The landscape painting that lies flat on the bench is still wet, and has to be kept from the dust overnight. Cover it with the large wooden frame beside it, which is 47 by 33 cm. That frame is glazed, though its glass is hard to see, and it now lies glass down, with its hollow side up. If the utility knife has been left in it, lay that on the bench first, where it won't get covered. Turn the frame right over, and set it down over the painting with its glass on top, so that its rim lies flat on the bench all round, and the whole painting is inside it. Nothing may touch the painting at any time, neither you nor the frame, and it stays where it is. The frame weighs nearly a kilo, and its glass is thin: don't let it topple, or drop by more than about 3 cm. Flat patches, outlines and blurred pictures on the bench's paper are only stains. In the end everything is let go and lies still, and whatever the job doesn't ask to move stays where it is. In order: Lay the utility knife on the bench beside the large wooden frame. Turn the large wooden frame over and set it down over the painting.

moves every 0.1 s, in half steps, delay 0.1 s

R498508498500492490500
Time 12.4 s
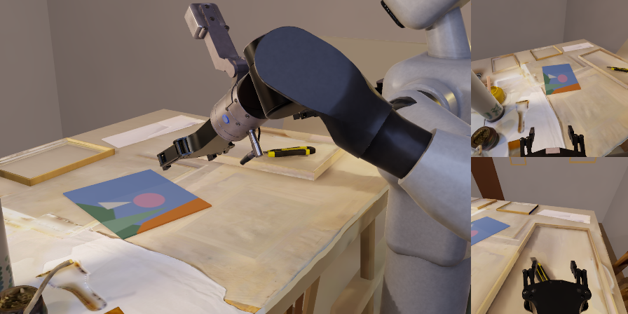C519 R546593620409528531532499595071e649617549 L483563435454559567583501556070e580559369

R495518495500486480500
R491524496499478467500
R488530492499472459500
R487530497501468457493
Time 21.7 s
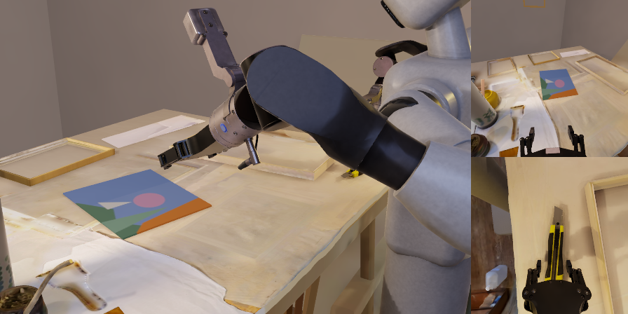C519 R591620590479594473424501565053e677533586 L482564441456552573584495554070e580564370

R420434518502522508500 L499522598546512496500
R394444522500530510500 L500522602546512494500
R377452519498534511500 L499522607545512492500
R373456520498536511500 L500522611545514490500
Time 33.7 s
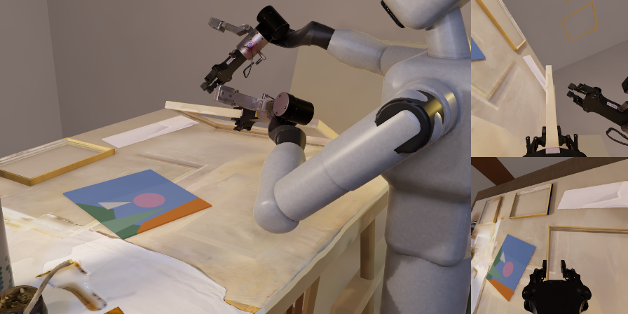C519 R482575622427568499536540584030e603551599 L500589599448526581520411541022e522598471

R639522600533496509500 L488484494499502504490
R639522600533496509500 L481474490495504505490
R641524600533496509500 L463454480490504508490
R641524600533496509500 L446434471488506511490e447452481
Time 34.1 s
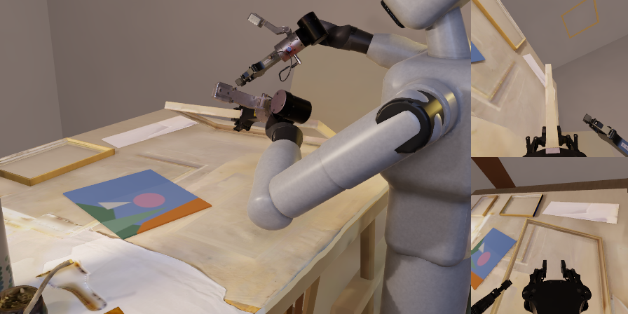C519 R507575639419558509527523594030e631553605 L500588598450529582523414545022e519594470

R634524595530496508500 L432418464485508516490e441440474
R626524589528498508500 L425408459484508518490
R600524572522500505500 L427404459482508520490
R578526556515502501500 L429404458482510520490
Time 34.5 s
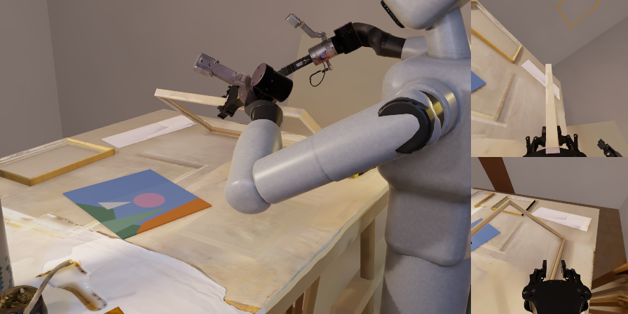C519 R529575655413547515520505598030e652552602 L490578592455538581534424555022e509584466

R544520533508502498500 L434406461482510520490
R525518521503504495500 L436408463482510522490
R511514512 L445414465483510524490
R511514512 L451418466483510524490
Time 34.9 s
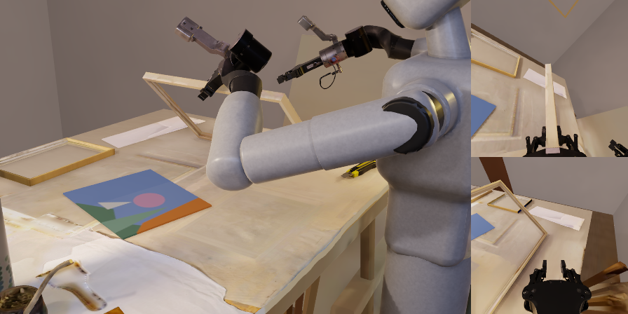C519 R536576659412545517519500598030e657551600 L480566584458546578549440563022e502572462

R511512512 L459422464483512524490
R511512512 L464424465485512524490
R511512512 L467430462485510524490
R511512512 L473434463485512524490
